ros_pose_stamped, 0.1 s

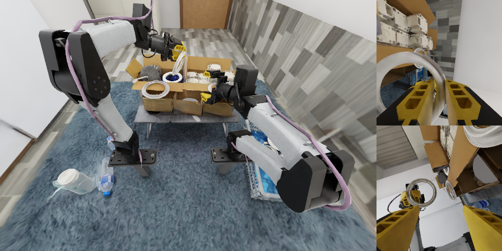R 233 -96 469, 70 68 -21, -33 5 -94, 78. L 331 -4 564, 13 -94 -31, 4 -30 95, 17. Camera -248 -3 799, 61 -3 -79, -3 -100 2
right_pose: {position: {x: 0.2335, y: -0.0959, z: 0.4687}, orientation: {x: -0.670, y: 0.397, z: -0.167, w: 0.605}}
right_gripper: {position: 0.0782}
left_pose: {position: {x: 0.3309, y: -0.0043, z: 0.5641}, orientation: {x: 0.807, y: 0.055, z: 0.038, w: 0.587}}
left_gripper: {position: 0.0172}

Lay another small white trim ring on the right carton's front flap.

right_pose: {position: {x: 0.2438, y: -0.0874, z: 0.4820}, orientation: {x: -0.653, y: 0.370, z: -0.188, w: 0.633}}
right_gripper: {position: 0.0783}
left_pose: {position: {x: 0.3340, y: -0.0180, z: 0.5653}, orientation: {x: 0.769, y: 0.115, z: 0.009, w: 0.629}}
left_gripper: {position: 0.0101}
